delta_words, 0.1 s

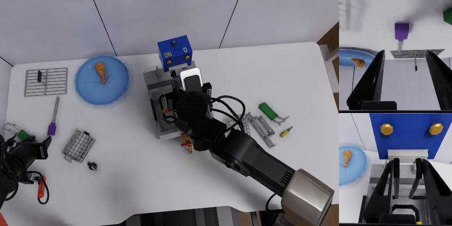R 26 544 251, -25 33 91, 96 -1 27, 33. L -419 777 130, 2 78 62, -100 0 3, 50. Camera 837, 0 96 27, 100 0 0

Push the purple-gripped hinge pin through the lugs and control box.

R left 4 down 6 away 8 tipaway 0 close 33 L right 0 close 1
